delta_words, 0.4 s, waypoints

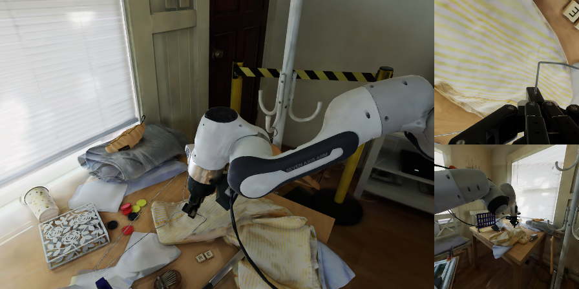R -61 572 547, -22 97 10, -40 0 -92, 2. Camera 651, 1 52 85, 100 -2 0

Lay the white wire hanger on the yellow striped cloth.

R left 7 down 5 away 9 tipaway 1 tipleft 1 open 33
